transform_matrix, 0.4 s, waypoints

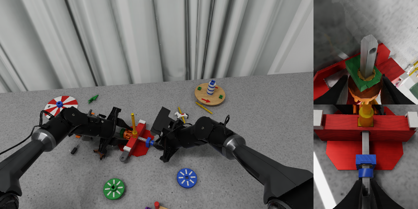R 381 -74 29, 30 55 -78, 88 -47 1, 8. L 430 28 31, 20 -66 -72, 73 -39 56, 34. Camera 2 -30 654, 66 -7 -75, -10 -99 0
right matrix: 0.357 0.884 0.301 0.381 0.691 -0.467 0.552 -0.074 0.628 0.011 -0.778 0.029; gripper: 0.008
left matrix: 0.651 0.732 0.204 0.430 0.642 -0.386 -0.662 0.028 -0.405 0.562 -0.721 0.031; gripper: 0.034

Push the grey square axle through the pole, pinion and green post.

right matrix: 0.348 0.886 0.307 0.386 0.685 -0.464 0.562 -0.065 0.640 0.015 -0.769 0.032; gripper: 0.000
left matrix: 0.664 0.730 0.162 0.420 0.614 -0.409 -0.675 0.017 -0.427 0.547 -0.720 0.032; gripper: 0.031
